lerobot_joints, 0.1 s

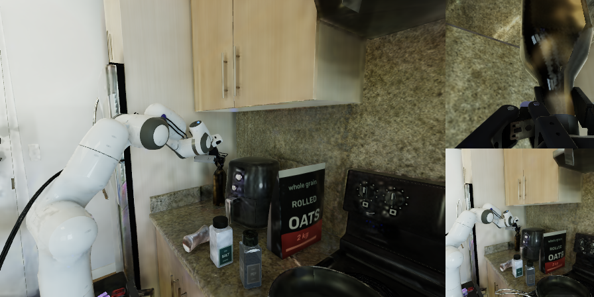R joints 14 33 13 -84 -22 156 17, 781 361 254, 61 23 -76, -35 94 1, 34. Camera 25 -647 530, 61 78 -14, 79 -62 -2
{"j1.pos": 14.1, "j2.pos": 32.8, "j3.pos": 13.5, "j4.pos": -83.9, "j5.pos": -22.1, "j6.pos": 156.1, "j7.pos": 17.4, "grip.pos": 39}

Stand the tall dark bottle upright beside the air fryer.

{"j1.pos": 15.2, "j2.pos": 33.7, "j3.pos": 12.6, "j4.pos": -83.0, "j5.pos": -23.1, "j6.pos": 156.6, "j7.pos": 18.6, "grip.pos": 0}
